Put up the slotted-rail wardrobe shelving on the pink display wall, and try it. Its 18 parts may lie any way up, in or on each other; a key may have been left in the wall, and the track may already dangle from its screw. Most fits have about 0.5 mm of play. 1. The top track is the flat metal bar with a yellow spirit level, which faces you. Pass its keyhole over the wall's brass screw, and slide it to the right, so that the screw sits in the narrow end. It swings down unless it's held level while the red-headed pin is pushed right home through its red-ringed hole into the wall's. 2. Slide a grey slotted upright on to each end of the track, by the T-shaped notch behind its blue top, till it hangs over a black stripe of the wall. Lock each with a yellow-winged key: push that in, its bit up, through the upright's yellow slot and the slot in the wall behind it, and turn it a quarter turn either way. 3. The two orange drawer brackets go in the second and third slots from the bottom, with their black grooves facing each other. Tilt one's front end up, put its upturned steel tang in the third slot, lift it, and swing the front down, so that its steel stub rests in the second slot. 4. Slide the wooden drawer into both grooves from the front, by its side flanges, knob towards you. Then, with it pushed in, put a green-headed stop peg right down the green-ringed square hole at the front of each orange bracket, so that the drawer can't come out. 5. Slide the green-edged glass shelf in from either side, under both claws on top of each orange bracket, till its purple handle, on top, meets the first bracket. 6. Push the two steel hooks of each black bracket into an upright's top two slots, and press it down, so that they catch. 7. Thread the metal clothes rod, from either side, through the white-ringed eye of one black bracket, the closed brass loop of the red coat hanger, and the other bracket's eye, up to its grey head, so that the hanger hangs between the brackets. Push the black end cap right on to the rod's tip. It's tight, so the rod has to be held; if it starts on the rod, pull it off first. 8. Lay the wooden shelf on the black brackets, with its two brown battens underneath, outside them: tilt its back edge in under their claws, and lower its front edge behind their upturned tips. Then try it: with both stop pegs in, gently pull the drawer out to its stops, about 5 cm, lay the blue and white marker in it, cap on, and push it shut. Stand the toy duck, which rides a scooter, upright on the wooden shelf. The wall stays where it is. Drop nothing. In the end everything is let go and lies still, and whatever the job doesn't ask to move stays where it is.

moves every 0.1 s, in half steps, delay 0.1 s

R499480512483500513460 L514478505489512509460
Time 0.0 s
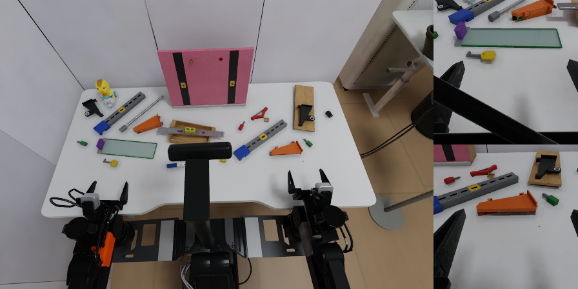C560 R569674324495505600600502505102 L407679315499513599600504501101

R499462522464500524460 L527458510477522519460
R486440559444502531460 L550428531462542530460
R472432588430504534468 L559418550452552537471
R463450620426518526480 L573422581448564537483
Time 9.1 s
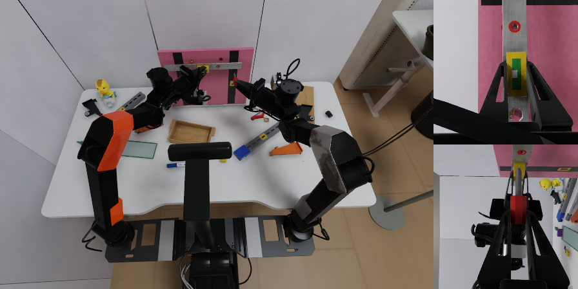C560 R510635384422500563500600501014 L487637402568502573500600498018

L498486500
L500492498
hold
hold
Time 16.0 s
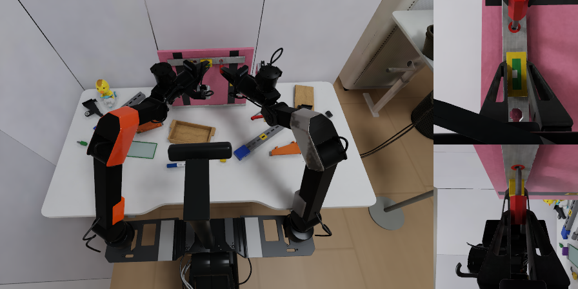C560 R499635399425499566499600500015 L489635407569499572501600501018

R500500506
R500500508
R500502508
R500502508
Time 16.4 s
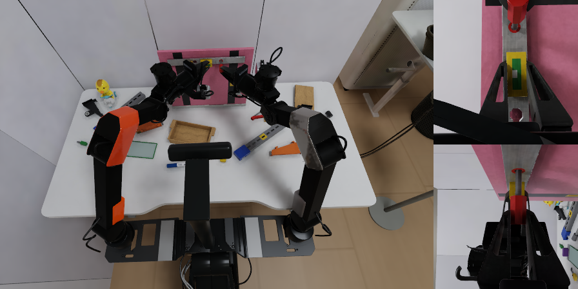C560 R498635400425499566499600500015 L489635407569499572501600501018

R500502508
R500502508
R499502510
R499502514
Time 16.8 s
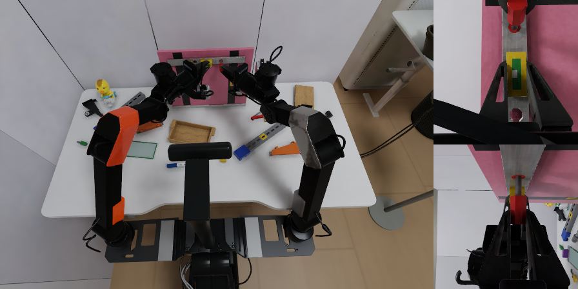C560 R498635402425499566499600500015 L489635407569499572501600501018

R497502516
R497502518
R500500500
R500500500
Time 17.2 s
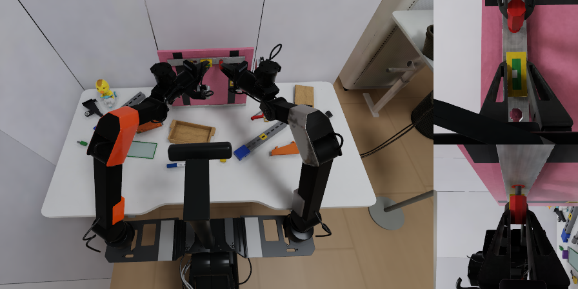C560 R498635404424499565499600500015 L490635407569499572500600502018

hold
hold
hold
R500500506
R501502512
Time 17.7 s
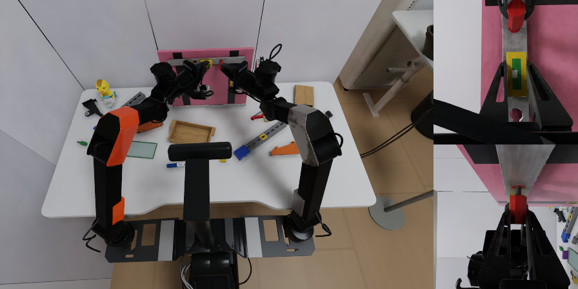C560 R498635404424499565499600500015 L490635407569499572500600502018

R501500516
R501502518
R499502514
R500500500
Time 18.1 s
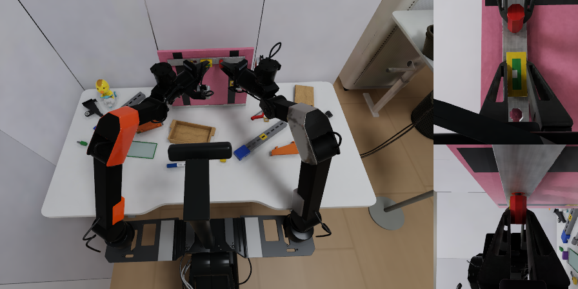C560 R498635406424500565499600500015 L490635407569499572500600502018

R500500500
hold
hold
R500500500500500500516 L498498500500498500516
R500500500500500500516 L498496500500498500516
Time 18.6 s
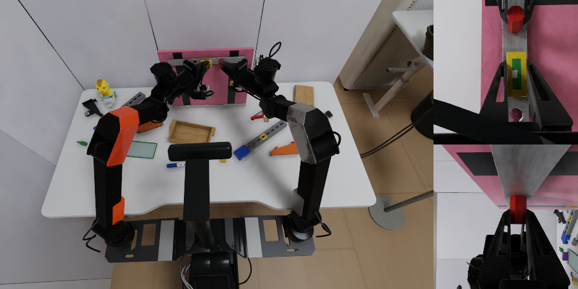C560 R498635406424500565499600500016 L490635407569498572501600502019

R515500485500500500513 L483500485500498500512
R532500472 L466508472
R538498468 L460506467
R534498472 L462498470
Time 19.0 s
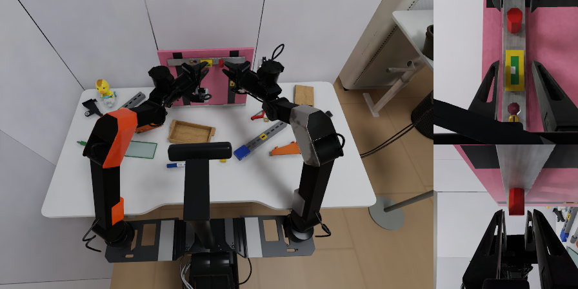C560 R502635403424500565499600500029 L488636404570498572501600502032

R517502483 L475494482
R506504492 L484498493
L492502500
L494508502
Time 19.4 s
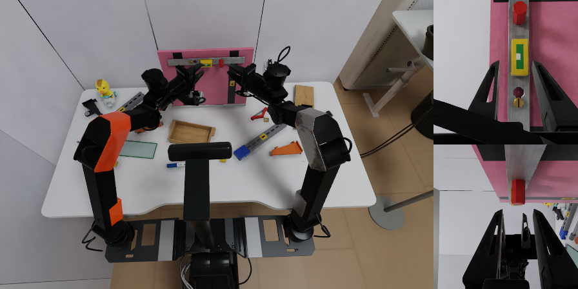C560 R505635401425499566499600500029 L484634400570497572502600503032

L494508502
L494508502
L494506502
L496504500
hold
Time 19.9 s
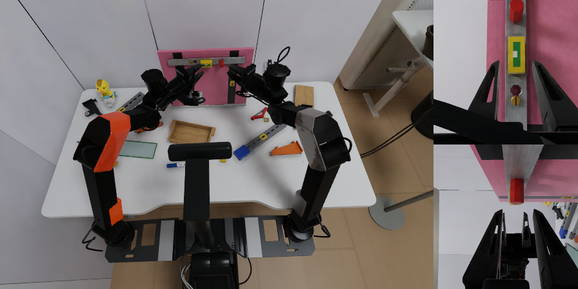C560 R505635401424500565499600500029 L484635401569498572501600502032

hold
hold
hold
R493514480505500480532 L472498496486494493500
R484530461511500459532 L446496491473488484500
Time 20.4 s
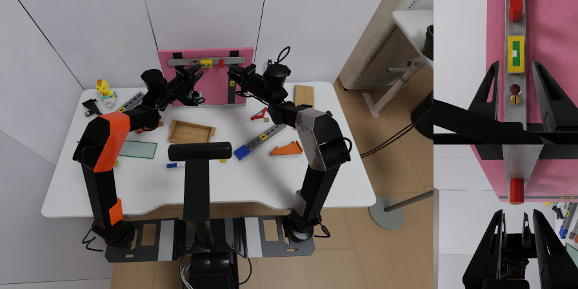C560 R505635400425501566502600501036 L483635400569499572502600500032

R480548427514496435520 L407488476460478471500
R480558405517490421500 L386482465452472465500
R495562389517480415500 L388482459458470467500
R505562386517474415500 L400478460468472470500
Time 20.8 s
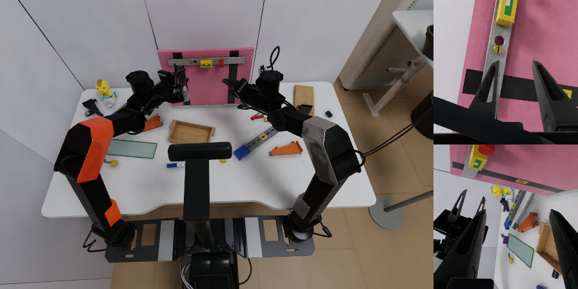C560 R503647384430532564553583517061 L465637396557512581526591468032

R518564397517468415500 L428486465479480479500
R522564403517462417500 L445492475487486485500
R527560422517458421500 L471494486495492492500
R526556429515454423500 L488496495
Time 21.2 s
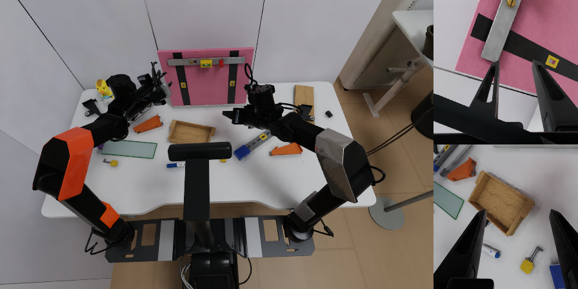C560 R507659368442559556581543539061 L455636391551515585539583461032

R527550446513450425500
R527548454511446427500
R524546469508442430500
R522550473504440430500
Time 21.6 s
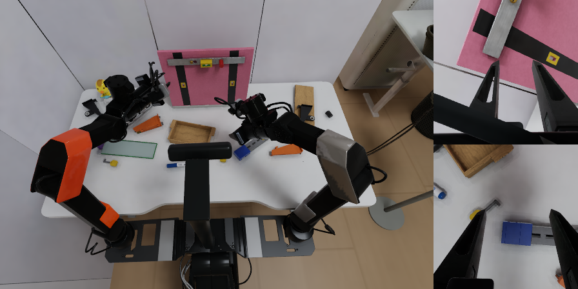C560 R513669357461580545570495571061 L454636391551515585540583461032

R519546485500436434500
R515546491498434436500
R514544499494432438500
R512546499490430439500
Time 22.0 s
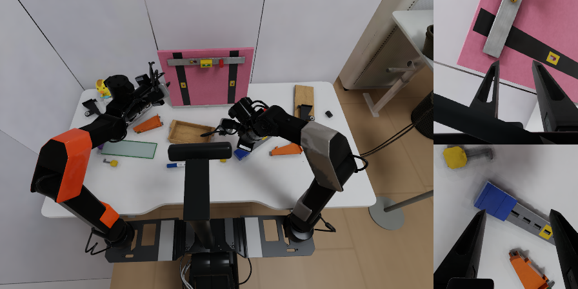C560 R518678354483593533522470593061 L454636391550515585540583461032

R512542499485430443500
R512540497481430445500
R512530499481438453500
R510526499480446461500
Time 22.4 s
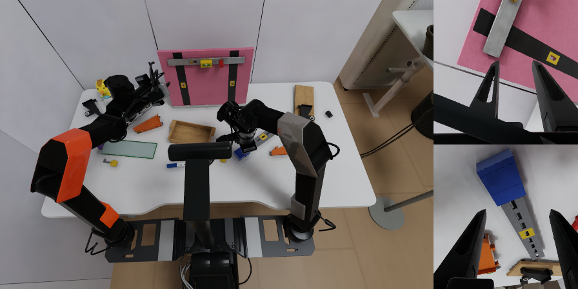C560 R521686354508597521464483592061 L454636391550515585540583461032

R506516498486460473500
R502512498489472481500
R500504500495486490500
R500500502498496496500
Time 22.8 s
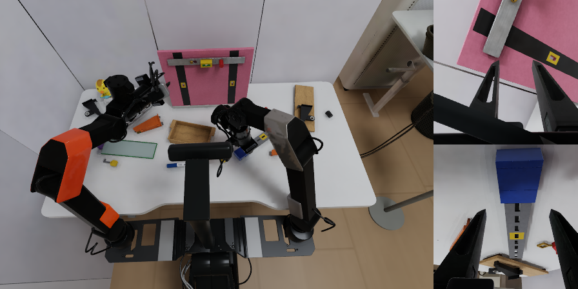C560 R523689354520597516441499581061 L454636391550515585540583461032

hold
hold
hold
R500516502500496500500
R504532504500494500500
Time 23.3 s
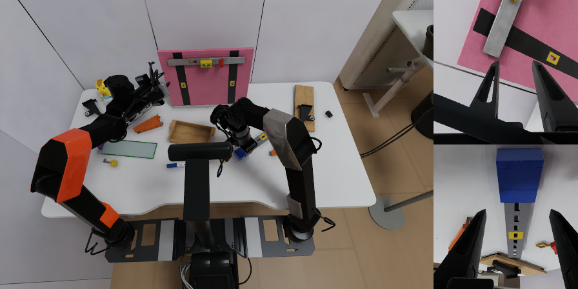C560 R522689354520597516440499580061 L454636391550515585540583461032

R508540504
R510538505
R510532505
R510530503
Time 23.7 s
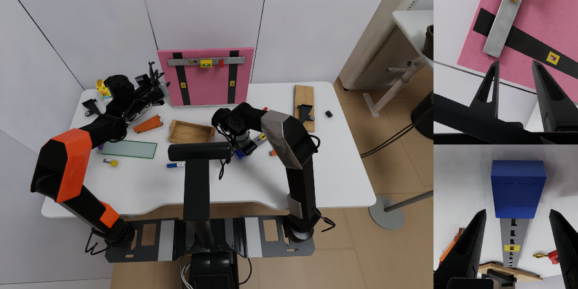C560 R523696355519597516438499578061 L454636391550515585540583461032

R506520502500500498493
R504510500500500498493
R502504500500500500489
R502502500500500500492
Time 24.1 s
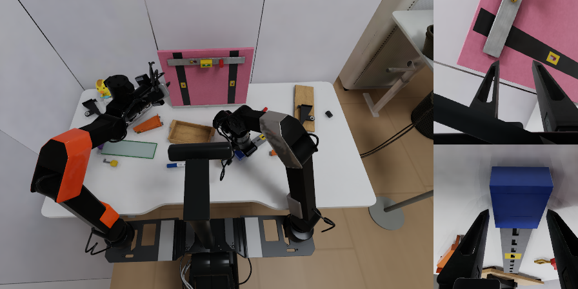C560 R524699355520597516438500578054 L454636391550515585540583461032

R502502500500500500475
R500502500500500500478
R500502500500500500487
R500500500500500500488
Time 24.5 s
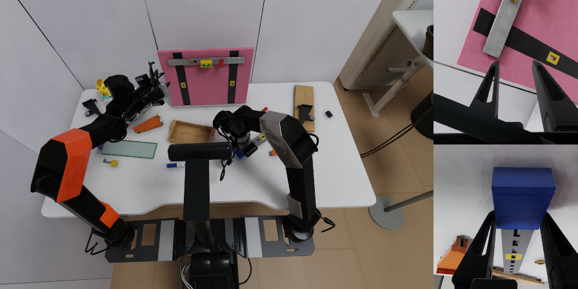C560 R524699355520597516438500578040 L454636391550515585540583461032

R500500500500500500488
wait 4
R498470502502502500490 L514484497501510488500
R496442504502504502490 L530466494501522476500
R488422525517518513490 L545448481504538466500
R481418545531534522490 L550438473506546460500
R480414563542550533490 L540444468504544466500
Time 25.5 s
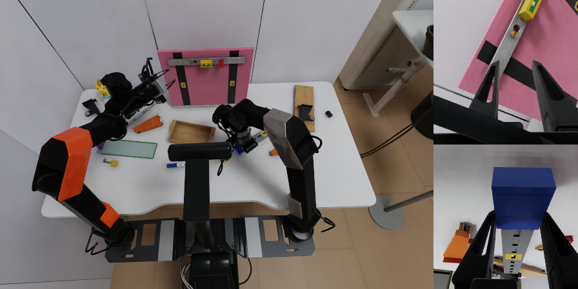C560 R522688359516596522448489585040 L463626386571501570548573451032

R479412573548560541490 L532458470504540474500
R483406577549564549490 L520472475501530482500
R485404577549564553490 L513482483501522490500
R494404572547562557490 L504494492500510496500
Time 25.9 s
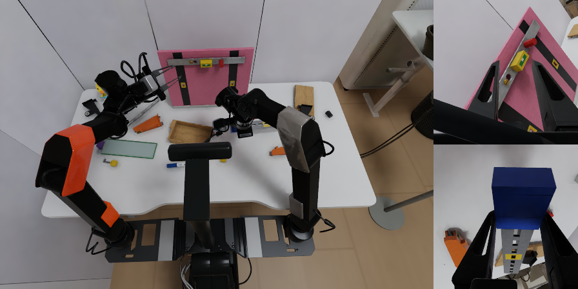C560 R519675371504590543491458590040 L467620381584490554546567441032

R496406566544560559490
R502406560542558561490
R507410557540556563490
R513414551538554566490
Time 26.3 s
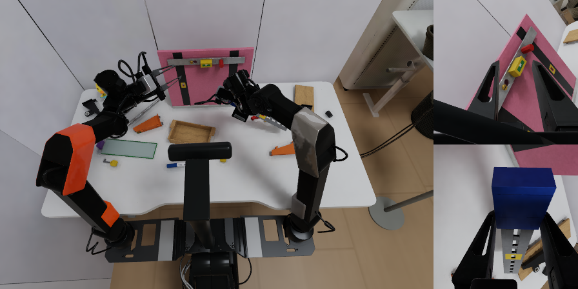C560 R518658384494573568548443566040 L468619380585488551545567441032

R517416545538552568490
R524418538538548570490
R528418532538544572490
R534430534537542574490
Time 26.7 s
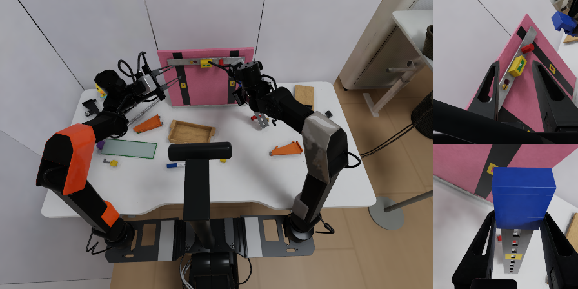C560 R521643393491550586590466529040 L468619380585488551545567441032

R536440538539538575490
R525496552525522548490
R514546561511510519490
R504552558
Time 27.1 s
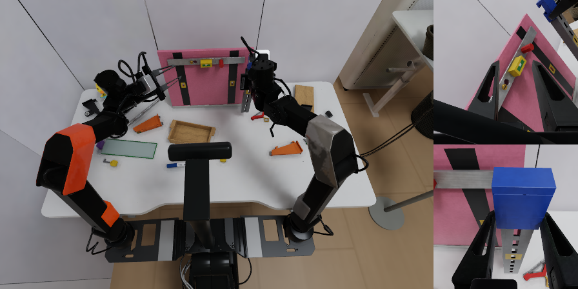C560 R527637403494527596600503505040 L468619380585488551545567441032

R499534552
R500502534
R501480522506500504490
R499480512506500504490
